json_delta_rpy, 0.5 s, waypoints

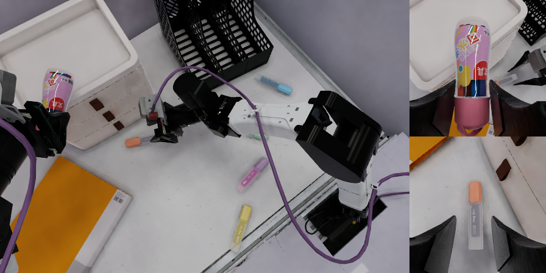R 463 -2 73, 38 85 -35, 91 -41 1, 45. L 509 122 315, 66 -62 -42, -69 -73 -1, 43. Camera 211 0 753, 22 -16 -96, -60 -80 -1

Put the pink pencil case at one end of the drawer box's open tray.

{"right": {"position": {"x": 5.1, "y": 4.9, "z": -3.6}, "rotation": {"roll": 1.7, "pitch": 0.0, "yaw": 0.6}}, "left": {"position": {"x": 93.1, "y": 3.8, "z": 19.0}, "rotation": {"roll": -6.3, "pitch": -6.1, "yaw": 26.4}, "grip": 0.00}}
